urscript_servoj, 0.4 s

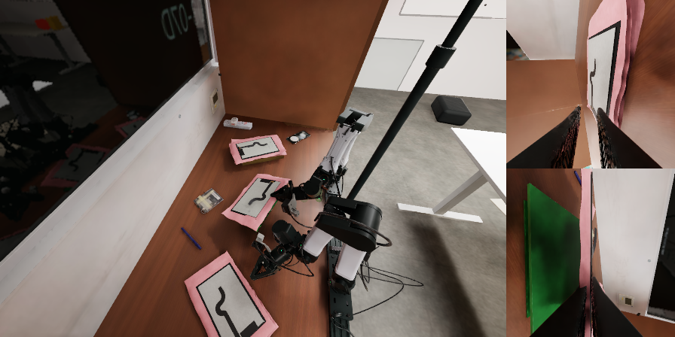R joints 61 91 28 30 52 -54, 279 -19 129, 94 8 -34, 34 -13 93, 5. L joints -21 99 13 48 -61 55, 295 293 74, 66 68 -32, -21 -24 -95, 20. Camera 257 492 835, 15 -67 -73, -98 -21 0
servoj([1.0580, 1.5801, 0.4831, 0.5241, 0.9117, -0.9495]) # right
rq_move(241) # right
servoj([-0.3596, 1.7324, 0.2344, 0.8291, -1.0575, 0.9651]) # left
rq_move(198) # left

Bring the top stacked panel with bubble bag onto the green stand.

servoj([1.0616, 1.5938, 0.4692, 0.5276, 0.9097, -0.9431]) # right
rq_move(255) # right
rq_move(194) # left
